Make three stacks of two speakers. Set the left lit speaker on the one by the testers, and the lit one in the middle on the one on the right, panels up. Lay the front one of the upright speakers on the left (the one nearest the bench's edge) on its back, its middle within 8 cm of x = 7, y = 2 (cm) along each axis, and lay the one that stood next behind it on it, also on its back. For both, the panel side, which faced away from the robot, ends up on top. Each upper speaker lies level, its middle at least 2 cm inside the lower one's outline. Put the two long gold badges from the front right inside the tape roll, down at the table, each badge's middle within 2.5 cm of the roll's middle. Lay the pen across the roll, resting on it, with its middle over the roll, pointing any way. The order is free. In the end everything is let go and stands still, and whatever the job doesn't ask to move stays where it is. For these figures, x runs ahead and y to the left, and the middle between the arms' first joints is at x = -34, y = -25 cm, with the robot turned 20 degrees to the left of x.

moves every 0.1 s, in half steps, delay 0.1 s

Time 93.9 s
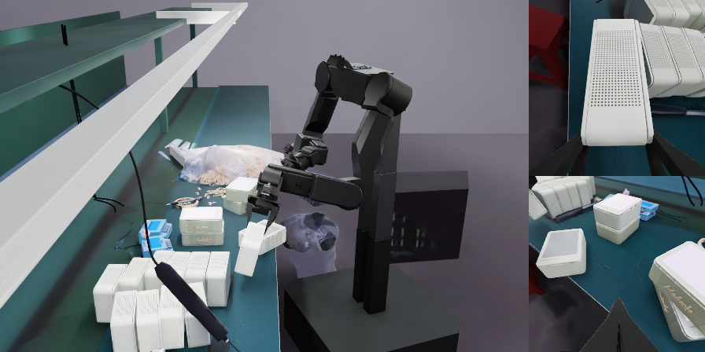C520 R512678713429542443438501578000e539668811 L493678607474566430404474511051e570666648

L525482567513512528490
L532476559511508528490
L534470559514510533490e551536576
L529472555511508528490e544532578
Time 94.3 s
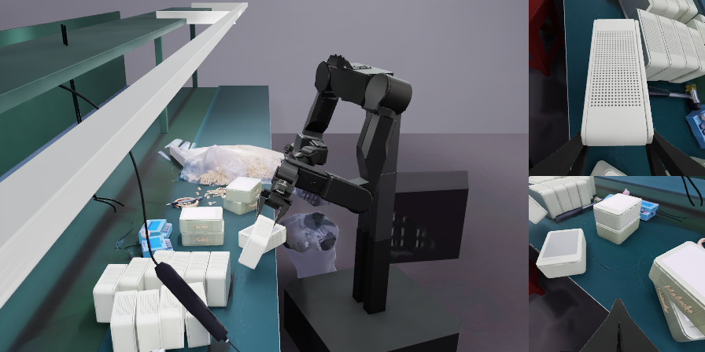C520 R512678713429542443438501578000e539668811 L499675617458566438411457516051e580673657

L537486562518506528490
L538484565515510533490
L533476544507504526490
L533492548512504526490e557514555
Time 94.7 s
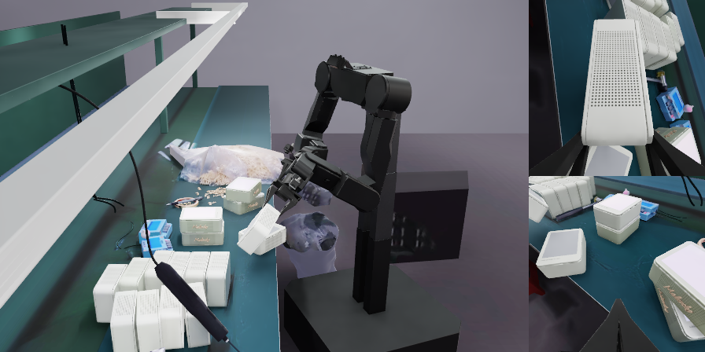C520 R512678713429542443438501578000e539668811 L504672627442561446422440518051e590678670

L522496555514510533490e569512561
L535498562514510537490
L537516561519508535490
L534520557518508532490e593496572
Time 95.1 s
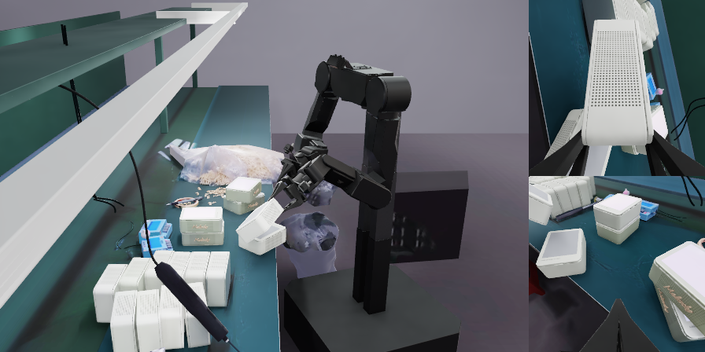C520 R512678713429542443438501578000e539668811 L506672638424549458439423519051e604680681

L531518554517508534490e595490550
L533516550512510532490
L534524547514508531490
L531532550517508530490e583480518
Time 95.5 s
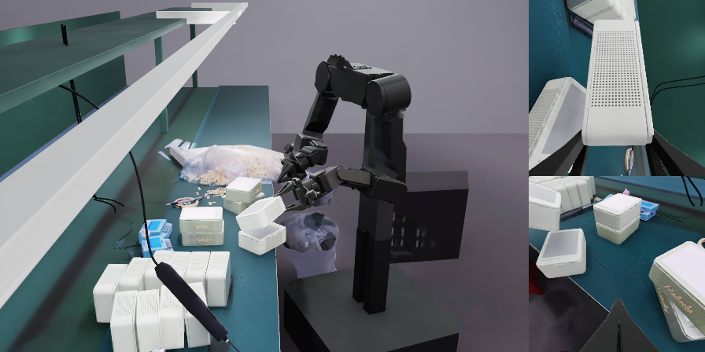C520 R512678713429542443438501578000e539668811 L509674649409530470464408515051e620678691

L528538557519510528490e578480501
L525538560512516526490
L522540555513512524490
L518544549514510520490e538488482
